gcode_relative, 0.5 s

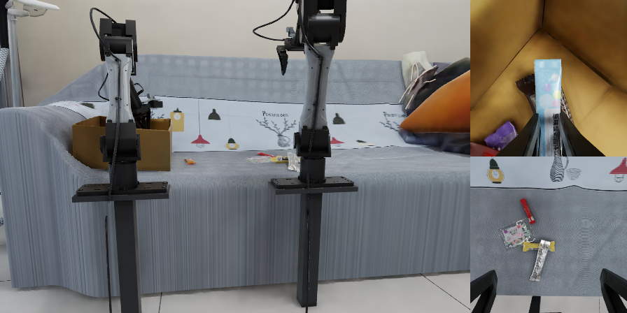R 272 -275 306, 46 -1 -89, 1 -100 2, 98. L 443 230 100, 17 -34 -92, -77 -63 9, 19. Camera -790 80 226, 97 -14 -18, -14 -99 0

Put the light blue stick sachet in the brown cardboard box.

T2 G91 G1 X4.7 Y1.5 Z-16.9 A0.3 B0.0 C0.2 S13.8
